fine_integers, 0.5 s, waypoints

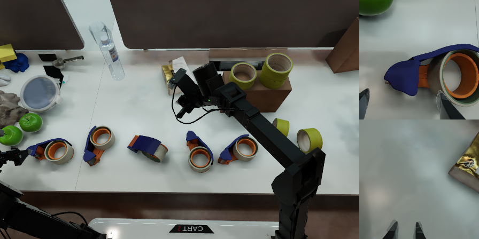R 435 26 191, 39 56 -73, 82 -58 -1, 15. L 279 593 95, 60 -24 -76, -3 -96 29, 59. Camera -2 5 852, 48 3 -88, 2 -100 -3
43540,2620,19096,-23433,-12032,-9227,1545,27863,59267,9458,27062,957,9152,5862

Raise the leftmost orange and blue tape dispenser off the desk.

43540,2620,19096,-23422,-12048,-9251,1478,30148,58847,5364,27285,762,9441,5820
